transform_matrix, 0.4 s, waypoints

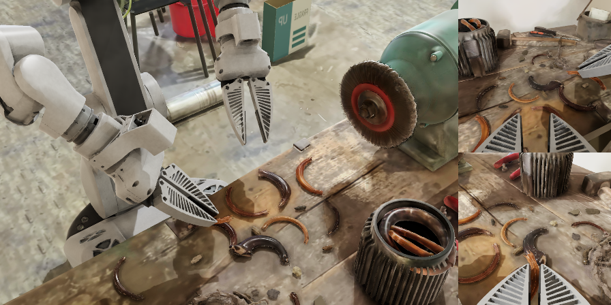R 595 -178 76, 48 53 -70, 74 -68 0, 11. L 505 -16 101, 74 -36 -56, -42 -91 4, 32. Base. Camera 1091 -493 770, -59 43 -69, 58 81 0
right matrix: 0.476 0.736 0.481 0.595 0.513 -0.677 0.528 -0.178 0.714 -0.004 -0.700 0.076; gripper: 0.011
left matrix: 0.524 -0.415 0.743 0.505 -0.205 -0.909 -0.363 -0.016 0.826 0.038 -0.562 0.101; gripper: 0.032
base: 0.000 0.000 0.000

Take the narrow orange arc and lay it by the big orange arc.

right gripper: 0.007
left matrix: 0.527 -0.541 0.656 0.515 -0.299 -0.840 -0.453 -0.148 0.796 0.043 -0.604 0.100; gripper: 0.034
